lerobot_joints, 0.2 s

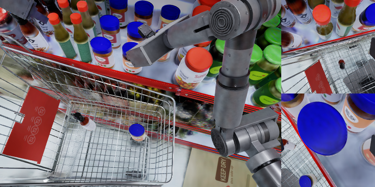R joints 161 -98 -96 -79 18 114 -11, 601 -109 127, 50 32 -80, 55 -83 2, 79. L joints -37 78 24 -69 -121 65 -15, 648 157 235, 39 -26 -89, -59 -81 -2, 80. Camera 255 -39 562, 42 -11 -90, -13 -99 6
{"right_j1.pos": 160.9, "right_j2.pos": -97.9, "right_j3.pos": -96.4, "right_j4.pos": -79.3, "right_j5.pos": 17.9, "right_j6.pos": 114.4, "right_j7.pos": -10.7, "right_grip.pos": 99, "left_j1.pos": -37.2, "left_j2.pos": 77.8, "left_j3.pos": 24.0, "left_j4.pos": -69.0, "left_j5.pos": -120.9, "left_j6.pos": 64.6, "left_j7.pos": -14.8, "left_grip.pos": 100}

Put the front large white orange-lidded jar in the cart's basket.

{"right_j1.pos": 161.7, "right_j2.pos": -97.8, "right_j3.pos": -95.8, "right_j4.pos": -80.6, "right_j5.pos": 18.2, "right_j6.pos": 116.4, "right_j7.pos": -10.9, "right_grip.pos": 100, "left_j1.pos": -37.2, "left_j2.pos": 77.8, "left_j3.pos": 24.0, "left_j4.pos": -69.0, "left_j5.pos": -120.9, "left_j6.pos": 64.6, "left_j7.pos": -14.8, "left_grip.pos": 99}
